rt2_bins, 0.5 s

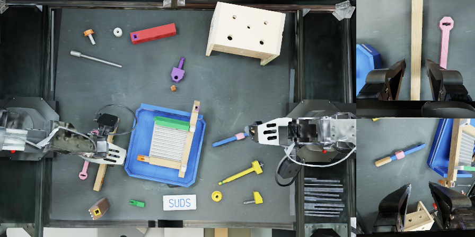R 4 -224 157, 0 39 -92, -8 92 39, 34. L -95 221 32, -24 8 -97, 22 98 3, 34. Camera -4 -1 859, 5 -2 -100, 1 -100 2

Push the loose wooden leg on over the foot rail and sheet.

0 128 128 128 128 128 128 110 128 127 129 128 128 129 107
